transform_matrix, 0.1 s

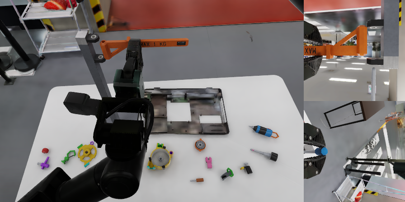R 577 162 621, 43 76 -49, 87 -50 -2, 17. L 568 55 482, 100 -9 0, 0 0 100, 20. Camera 144 -2 845, 56 5 -82, 1 -100 -5
right matrix: 0.260 0.867 0.426 0.577 0.421 -0.499 0.757 0.162 0.869 -0.017 -0.495 0.621; gripper: 0.017
left matrix: 0.085 0.001 0.996 0.568 0.996 0.004 -0.085 0.055 -0.004 1.000 -0.001 0.482; gripper: 0.020

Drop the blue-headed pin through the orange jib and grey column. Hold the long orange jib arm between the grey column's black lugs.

right matrix: 0.260 0.867 0.426 0.577 0.419 -0.499 0.759 0.162 0.870 -0.018 -0.493 0.622; gripper: 0.000
left matrix: 0.087 -0.006 0.996 0.568 0.996 0.002 -0.087 0.052 -0.001 1.000 0.006 0.485; gripper: 0.000
